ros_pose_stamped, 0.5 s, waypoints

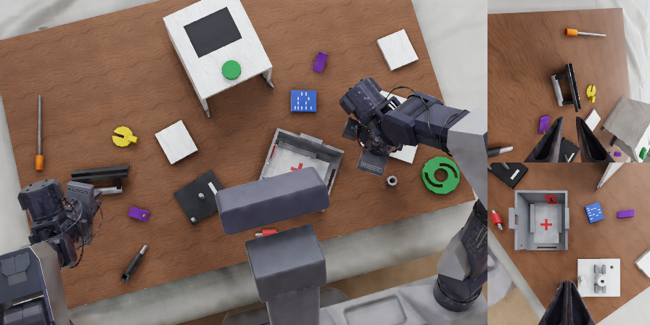R 265 -256 176, 1 -1 -100, 81 -58 1, 0. L 326 289 141, 41 -30 -86, 79 -35 50, 17. Camera 136 39 1342, 15 -4 -99, -28 -96 0
right_pose: {position: {x: 0.2652, y: -0.2561, z: 0.1760}, orientation: {x: 0.889, y: 0.458, z: 0.002, w: 0.005}}
right_gripper: {position: 0.0000}
left_pose: {position: {x: 0.3261, y: 0.2890, z: 0.1407}, orientation: {x: 0.815, y: 0.516, z: 0.098, w: 0.246}}
left_gripper: {position: 0.0171}

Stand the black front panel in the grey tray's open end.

right_pose: {position: {x: 0.2538, y: -0.2864, z: 0.1903}, orientation: {x: 0.891, y: 0.455, z: -0.001, w: 0.005}}
left_pose: {position: {x: 0.3415, y: 0.2904, z: 0.1170}, orientation: {x: 0.771, y: 0.570, z: 0.152, w: 0.240}}
